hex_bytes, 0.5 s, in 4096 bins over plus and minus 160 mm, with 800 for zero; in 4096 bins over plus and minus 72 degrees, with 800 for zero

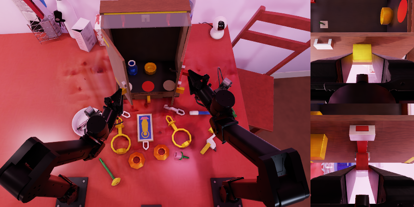R 146 629 423, -49 0 87, 0 -100 0, 20. L -123 694 370, 32 0 95, 0 100 0, 34. Camera 861, 2 90 43, 100 -2 0

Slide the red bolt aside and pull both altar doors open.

6958008537FC96A7F9D505377FF7277FB80B7FFAC6
